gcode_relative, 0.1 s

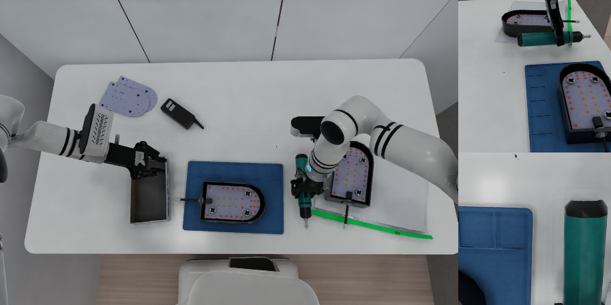R 282 -174 54, -23 2 -97, 4 -100 -3, 32. L 332 196 144, -3 -71 -71, -100 4 0, 21. Camera 157 -2 852, 28 4 -96, 2 -100 -3

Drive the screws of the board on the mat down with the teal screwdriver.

T1 G91 G1 X0.8 Y-0.6 Z-3.1 A0.0 B0.0 C-0.1 S0.0
T2 G91 G1 X0.0 Y0.0 Z0.0 A0.0 B0.0 C0.0 S21.2
